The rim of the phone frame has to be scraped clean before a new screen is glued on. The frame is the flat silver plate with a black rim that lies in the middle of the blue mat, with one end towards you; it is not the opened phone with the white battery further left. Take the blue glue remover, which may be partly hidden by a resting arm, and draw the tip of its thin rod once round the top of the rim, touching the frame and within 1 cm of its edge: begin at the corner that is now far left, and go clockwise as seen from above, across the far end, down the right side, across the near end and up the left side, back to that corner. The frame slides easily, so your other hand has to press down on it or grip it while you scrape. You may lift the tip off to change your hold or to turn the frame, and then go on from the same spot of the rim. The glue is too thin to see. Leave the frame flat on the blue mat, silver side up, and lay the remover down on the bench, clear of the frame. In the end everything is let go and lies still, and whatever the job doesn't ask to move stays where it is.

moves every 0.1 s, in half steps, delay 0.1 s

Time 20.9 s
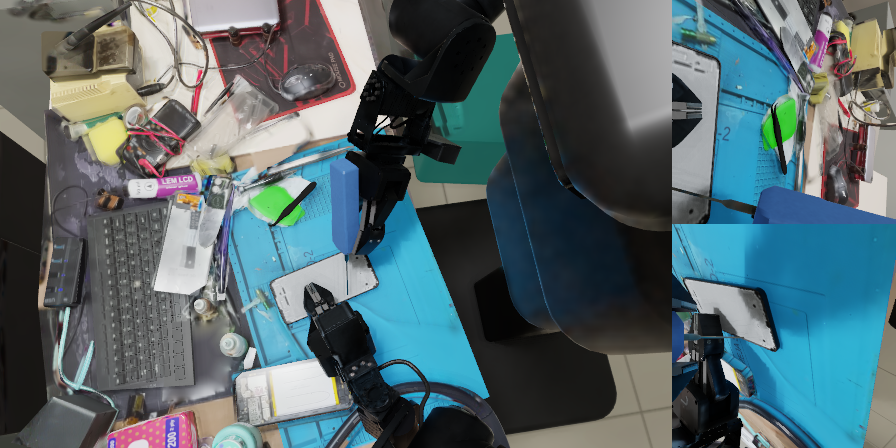C574 R505689297473561425555446436038e573612387 L491703283458551575588502548001e577631203

R483500492 L515526487495500493500
R488494495 L516510480495498493500
R494490497 L517496472494498495500
R502490500 L539472474494500495500
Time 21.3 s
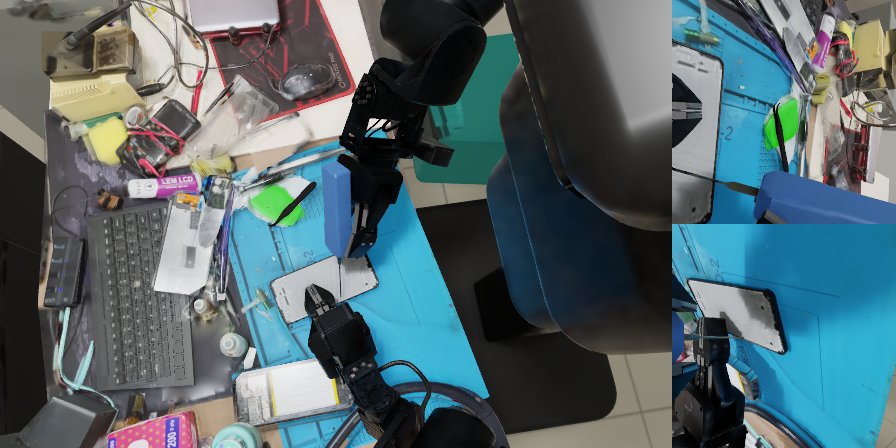C574 R503689296473561426555446436038e572614387 L493703281458554573587501549001e580629202

R504490500 L556448486
R506494501 L580458520
R502494498 L596488544
R500494498 L566516565500500496500
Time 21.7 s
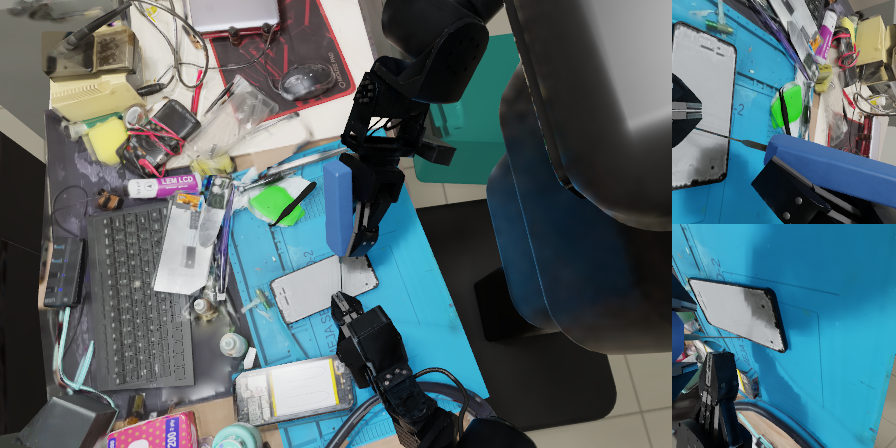C574 R503688296473561426554446436038e572613387 L507698282458556572587502549001e587626199

R500494498 L519530574499500494500
R500496498 L497530548
L500526516
R500500500 L509526495
